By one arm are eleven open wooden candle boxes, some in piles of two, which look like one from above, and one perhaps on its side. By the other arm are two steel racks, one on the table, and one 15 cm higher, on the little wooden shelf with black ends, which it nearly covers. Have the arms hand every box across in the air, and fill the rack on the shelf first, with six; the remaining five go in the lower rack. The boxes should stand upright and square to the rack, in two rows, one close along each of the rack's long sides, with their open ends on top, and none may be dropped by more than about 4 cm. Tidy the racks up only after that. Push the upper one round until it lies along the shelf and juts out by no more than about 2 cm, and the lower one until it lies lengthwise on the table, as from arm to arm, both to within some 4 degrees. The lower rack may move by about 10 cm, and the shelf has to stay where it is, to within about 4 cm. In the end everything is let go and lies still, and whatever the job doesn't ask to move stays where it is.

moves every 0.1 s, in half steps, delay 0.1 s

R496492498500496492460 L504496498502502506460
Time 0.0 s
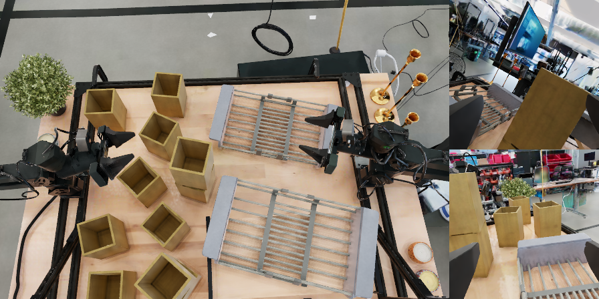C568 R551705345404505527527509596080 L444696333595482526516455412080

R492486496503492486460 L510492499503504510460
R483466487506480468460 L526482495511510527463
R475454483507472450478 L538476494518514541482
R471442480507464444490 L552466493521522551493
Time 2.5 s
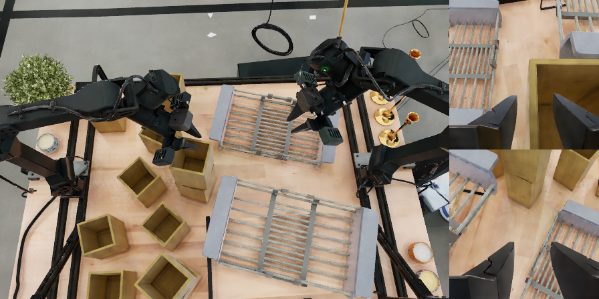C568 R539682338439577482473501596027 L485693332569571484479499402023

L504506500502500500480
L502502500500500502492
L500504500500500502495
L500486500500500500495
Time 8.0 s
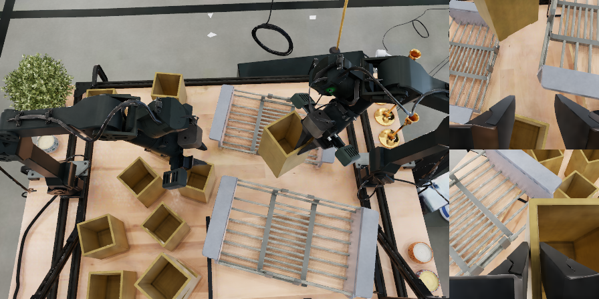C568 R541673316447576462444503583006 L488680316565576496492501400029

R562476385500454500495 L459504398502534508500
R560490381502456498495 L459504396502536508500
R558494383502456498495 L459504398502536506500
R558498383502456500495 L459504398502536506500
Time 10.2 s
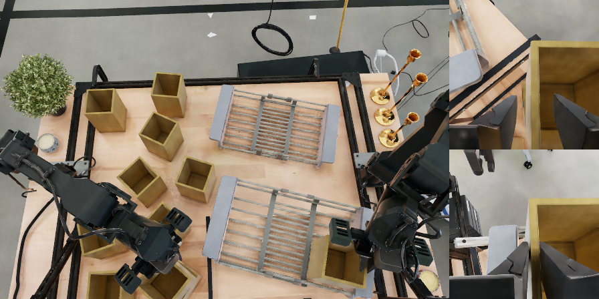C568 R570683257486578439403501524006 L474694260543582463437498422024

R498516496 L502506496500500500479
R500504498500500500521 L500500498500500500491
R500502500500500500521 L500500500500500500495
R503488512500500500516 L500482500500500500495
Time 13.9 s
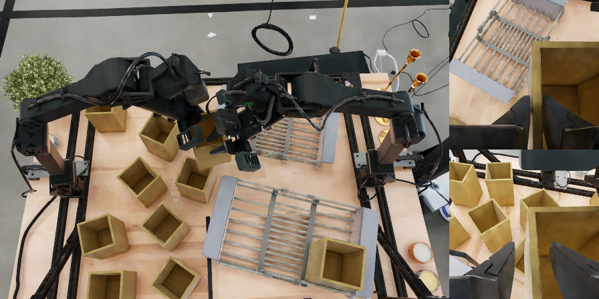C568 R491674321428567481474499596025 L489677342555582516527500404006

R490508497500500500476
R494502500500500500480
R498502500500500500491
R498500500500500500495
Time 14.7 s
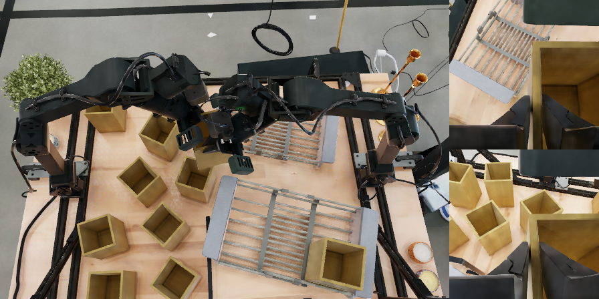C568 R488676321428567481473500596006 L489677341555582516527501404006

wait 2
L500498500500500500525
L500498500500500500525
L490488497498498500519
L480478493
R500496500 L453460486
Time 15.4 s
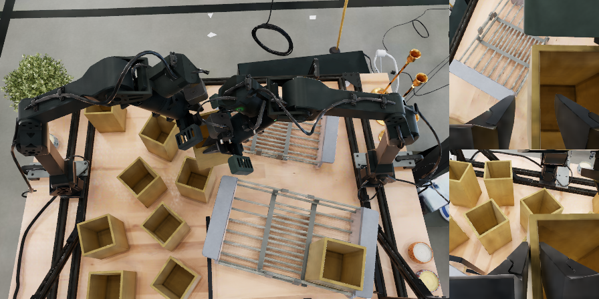C568 R488677321429567481473500596006 L488675341555582516527500404029

L427450480500500502500
R508490496502504500495 L425474474500506502500
R514486493504506496495 L435502471500510502500
R537466480506516492495 L458538468500516500500
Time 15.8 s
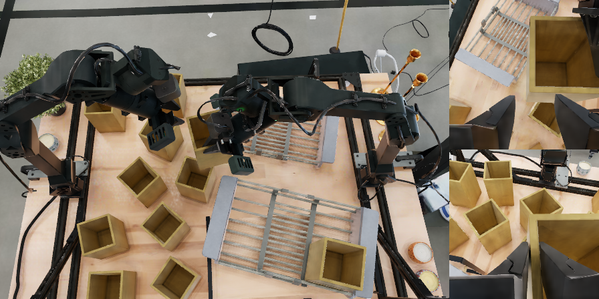C568 R489676320429568482475499597006 L475668337555582514526499403029

R556452469509524488495 L474558463500522498500
R573450446509532490495 L486578461500528498500
R584454430504536492495 L490586461500530498500
R583478412498534498495 L496590462500532496500
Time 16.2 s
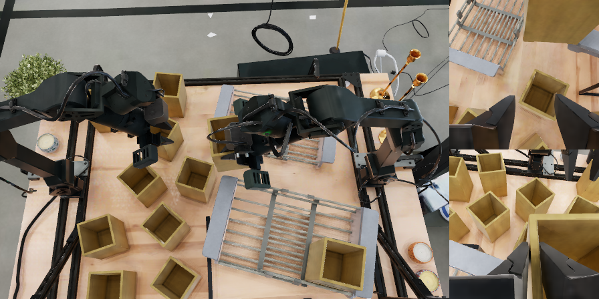C568 R501667312432573498491494599006 L469680329558581505510499401029

R579492404496532504495 L498594460500532496500
R573510400494528506495 L500594460500532496500
R573516398494524508495 L500596462500530496500
R569520403493522510495 L502594462500530494500
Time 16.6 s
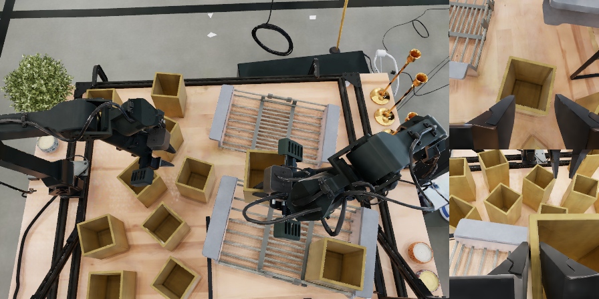C568 R517665292431571512512496599006 L469699322560580492488499401029

R563518409495518510495 L502592462500530494500
R543516436498512506495 L499568472500524496500
R528510459500508504495 L499546480500516496500
R511504483 L500522492500508498500
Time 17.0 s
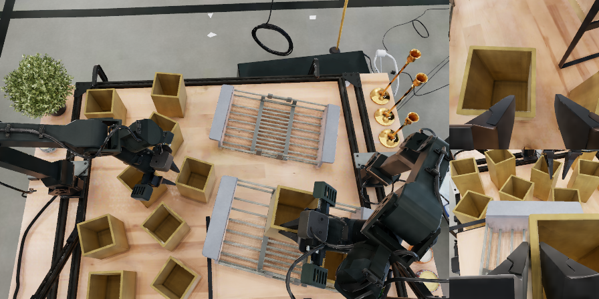C568 R528668276428568518523499597006 L469714315561577481471499404029

R504500494 L500510498
hold
hold
hold
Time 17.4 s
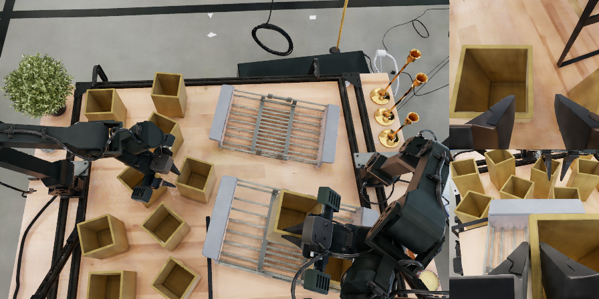C568 R529669274428567519524499597006 L469716315561577479468499405029

hold
R500512494 L506510498
R499524486 L514520497
R498542460498500500495 L528540491
R497554440 L541552488500498500500
R497550440498500500495 L537548490
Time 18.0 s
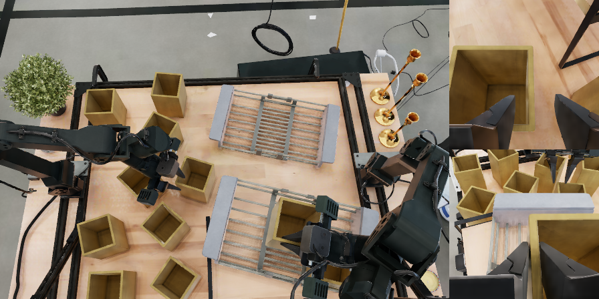C568 R528674269428567518524499597006 L473722313561577479468499405029

R497540446 L528536491
R496528464 L516522495500500500490
R497526476 L510514497500500500490
R499518488 L506506500500500500474
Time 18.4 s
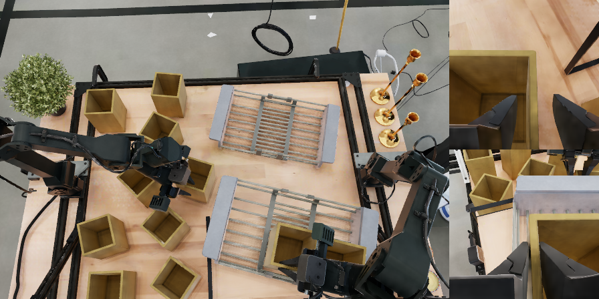C568 R528683259428567518524500597006 L478728312561577480468500405024

R498514494 L504504498500500500479
R500506498498500500521 L502500500500500500491
R502502500498500500521 L500500500500500500495
R514488497498500500516 L500482500500500500495
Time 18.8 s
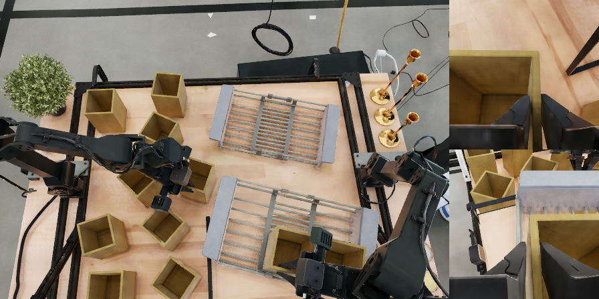C568 R528684258428567518524500597017 L478729312561577480469500405006

R526480493 L500466500500500500495
R534458496496500506500 L496426492502504502495
R534446502493500510500 L493394486502508504495
R500456534494506508500 L485376475504514508495
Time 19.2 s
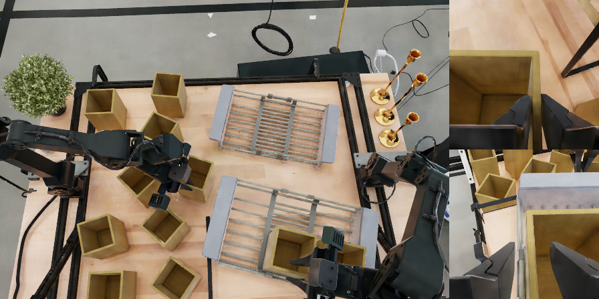C568 R533678258426566516524503597026 L478720311558578479467499405006

R468474566496510504500 L482374469505518510495
R437494595500514498500 L480378465507518512495
R424504604502514496500 L480388465507518514495
R418512610504516494500 L485422475505514510495
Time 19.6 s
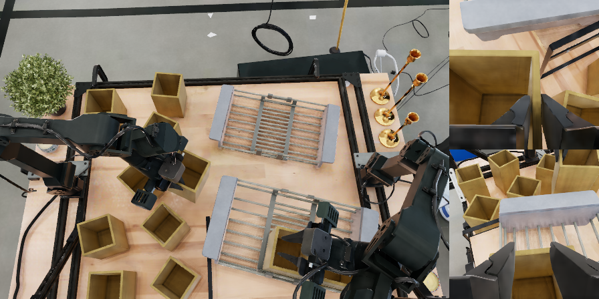C568 R526673272426564520531506595026 L474695304549584475456499410006

R418514608504516494500 L491452485502508506495
R418518606504514494500 L498480496
R418518608504514496500 L500492498
R423520602506512496500
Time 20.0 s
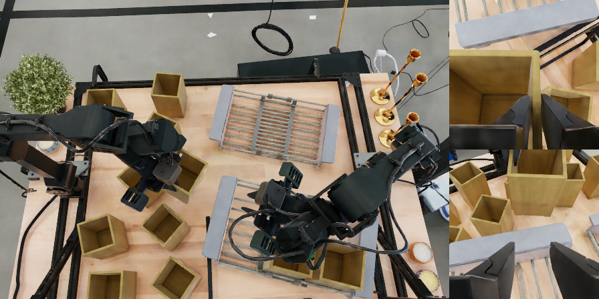C568 R509676294431566530542503591026 L473687302544586475452499412006

R427518598504510496500
R446512569502506498500
R464508544502504500500
R485504517
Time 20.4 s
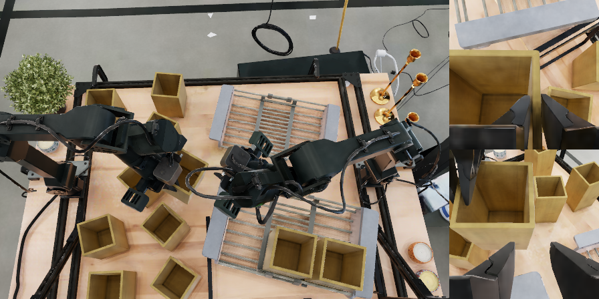C568 R496679311434567536547500588026 L473687302544586475452499412006

R496504506
hold
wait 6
R480502509
R461504520
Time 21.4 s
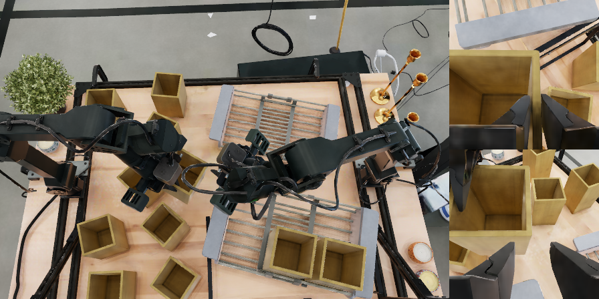C568 R494679313435567536548499588026 L473687302544586475452499412006

R436516537498502500500
R420528544
R438526533498500500494
R465520516500500500494
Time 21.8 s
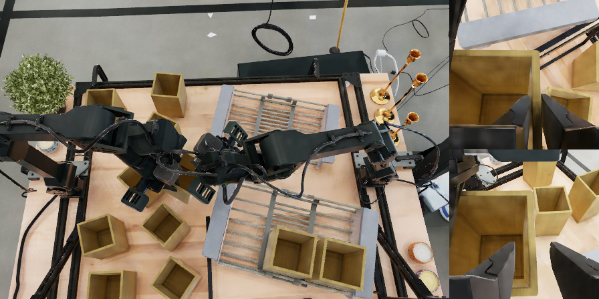C568 R482684320435567536549500587025 L473687302544586475452499412006

R488508505500500500476
R494504504500500500480
R498500502500500500491
R500500502500500500495
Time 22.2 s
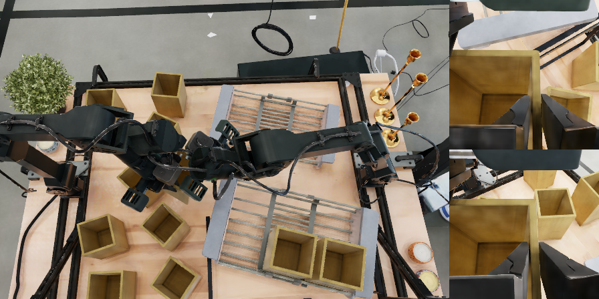C568 R479685321435567535548500588006 L473687302544586474452499412006

R500500502500500500495
R500500502500500500495
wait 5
L498500500500500500525
L498500502500500500525
L490484505500500498519
L479474511
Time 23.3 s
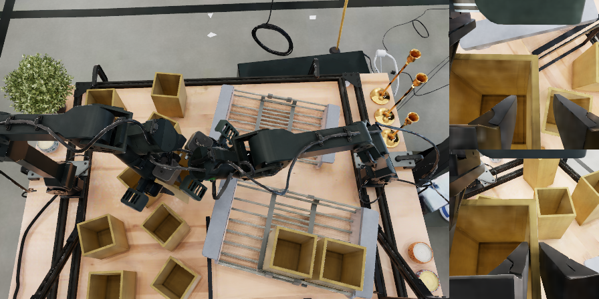C568 R479686321436568535548500588006 L473686302545586475452499412028

L446456529
L420450544502500502500
R504488498500498502495 L414472542
R508478494502496504495 L420498532500502502500
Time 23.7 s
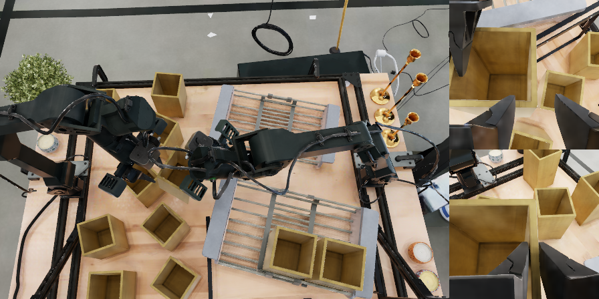C568 R479686321435568535548500588006 L461678308545586475452500412029

R521448485504488508495 L440540499498508500500
R533426478505480510495 L456568470498510500500
R554414467505476510495 L473586448498512498500
R568416458504474508495 L483586443498510496500
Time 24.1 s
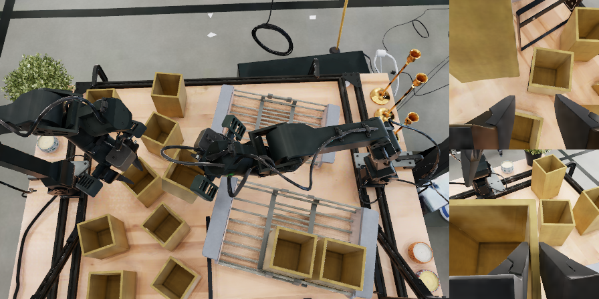C568 R484674318428563530539500592006 L450686306544585471447499415029

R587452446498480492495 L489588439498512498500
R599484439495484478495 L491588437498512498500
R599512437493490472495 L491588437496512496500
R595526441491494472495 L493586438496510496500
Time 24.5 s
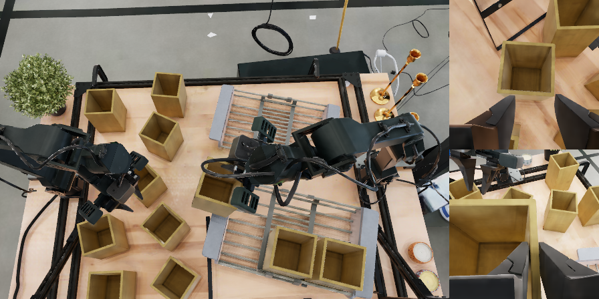C568 R502666307430569520526499596006 L447703294543584466440499420029

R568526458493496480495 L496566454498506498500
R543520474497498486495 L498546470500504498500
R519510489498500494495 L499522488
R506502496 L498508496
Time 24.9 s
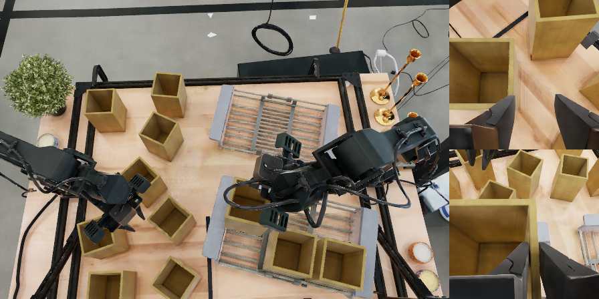C568 R514669299439577516524499597006 L446715285544582463436500423029

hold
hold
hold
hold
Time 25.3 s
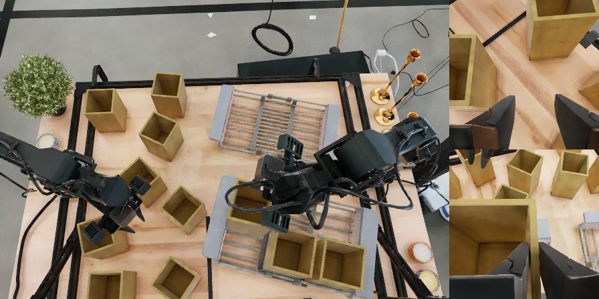C568 R515669299439578516524500597006 L446715285544582463436500423029

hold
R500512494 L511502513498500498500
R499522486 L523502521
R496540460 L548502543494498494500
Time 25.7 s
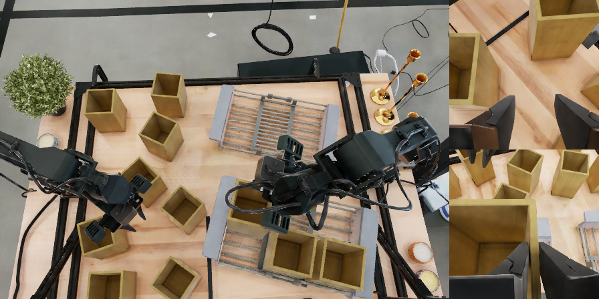C568 R515671298439578516524500597006 L448715286544582463437499423029

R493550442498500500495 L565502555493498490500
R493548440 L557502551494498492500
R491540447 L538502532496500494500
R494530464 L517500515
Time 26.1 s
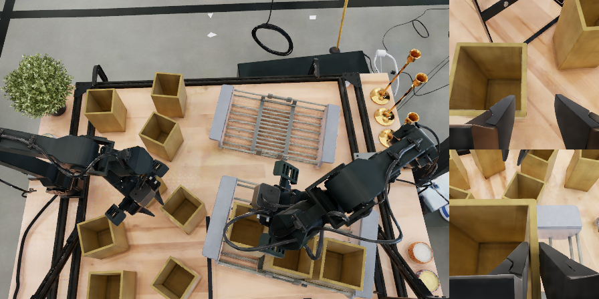C568 R514680288439578515524500597006 L458716296549578460437500422029

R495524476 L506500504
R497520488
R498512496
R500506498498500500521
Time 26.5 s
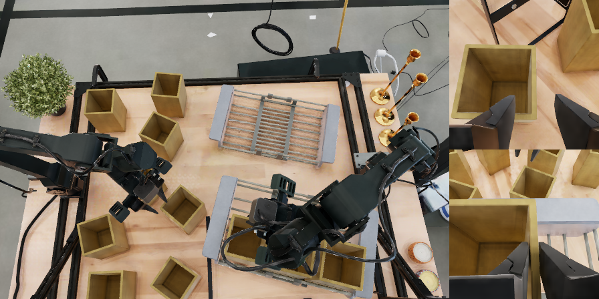C568 R513684284439578515524500597006 L460716297550577460437500422029

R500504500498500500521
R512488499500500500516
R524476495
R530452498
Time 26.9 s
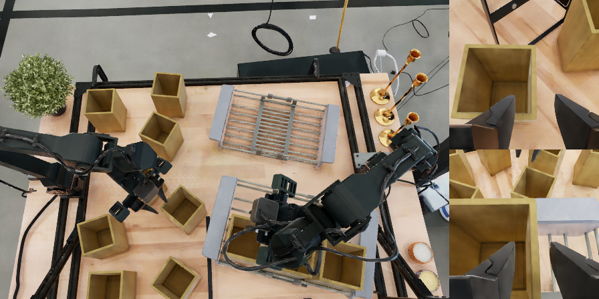C568 R514683283439578514524501597026 L460716297550577460437500422029

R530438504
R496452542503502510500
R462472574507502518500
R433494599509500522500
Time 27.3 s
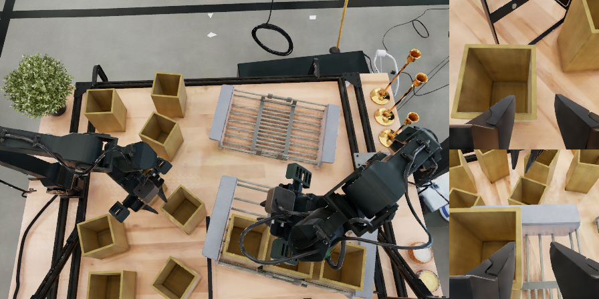C568 R516672288435575515525501597026 L460716297550577460437499422029

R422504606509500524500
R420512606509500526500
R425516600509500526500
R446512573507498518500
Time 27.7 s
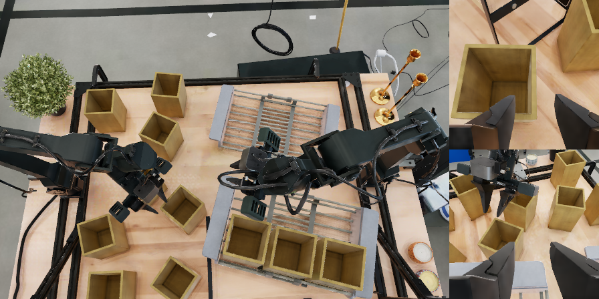C568 R501673309423561519525500597026 L460716297550577460437499422029

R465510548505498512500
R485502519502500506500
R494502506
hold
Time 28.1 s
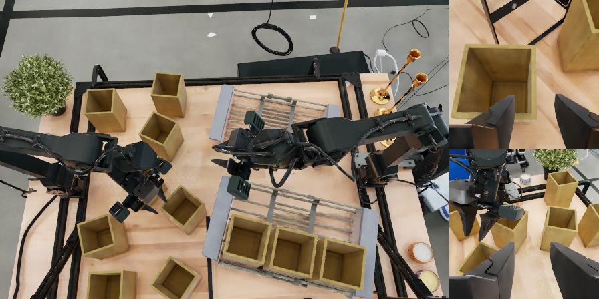C568 R494675318418554520524500597026 L460716297550577460437499422029

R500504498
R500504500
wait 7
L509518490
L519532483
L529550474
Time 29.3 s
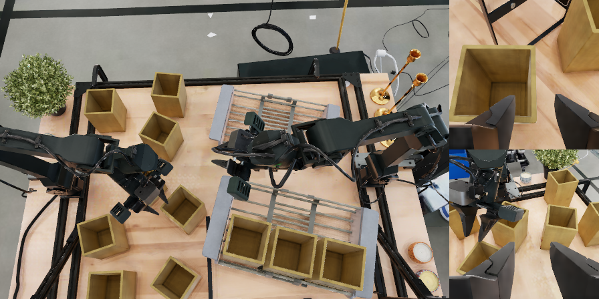C568 R494675317419555520524499597026 L461718296549577460437500422029

L536558472
L525546479500500500490
L517526487500500500490
L508510494500500500474
